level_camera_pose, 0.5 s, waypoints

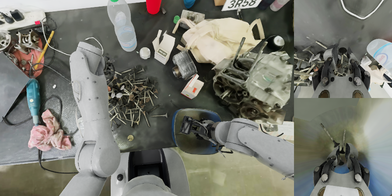R 206 716 -12, -36 93 10, 32 2 95, 17. L -203 704 272, 0 97 26, 36 -24 90, 23. Camera 755, -1 99 17, 100 1 0
R551679247464593510532502595017 L449676318500597526536476590023

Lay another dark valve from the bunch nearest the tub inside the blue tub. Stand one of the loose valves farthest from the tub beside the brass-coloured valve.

R554655249464593511532502595017 L449676318500597526536476590000
